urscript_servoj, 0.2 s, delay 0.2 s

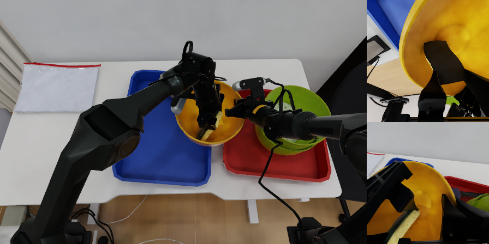R joints 20 106 -42 6 -17 2, 404 -165 198, 69 22 -69, 24 -97 -7, 8. L joints -42 139 -122 -13 70 -108, 346 -83 199, -12 -28 -95, 94 -35 -1, 55. Camera 7 17 849, 45 -1 -89, -1 -100 0
servoj([0.3498, 1.8453, -0.7247, 0.1081, -0.2993, 0.0402]) # right
rq_move(236) # right
servoj([-0.7351, 2.4255, -2.1234, -0.2355, 1.2202, -1.8787]) # left
rq_move(116) # left

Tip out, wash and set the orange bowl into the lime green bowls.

servoj([0.3458, 1.8488, -0.7237, 0.1057, -0.3055, 0.0458]) # right
rq_move(255) # right
servoj([-0.7546, 2.4434, -2.1491, -0.0803, 0.9938, -1.7744]) # left
rq_move(209) # left
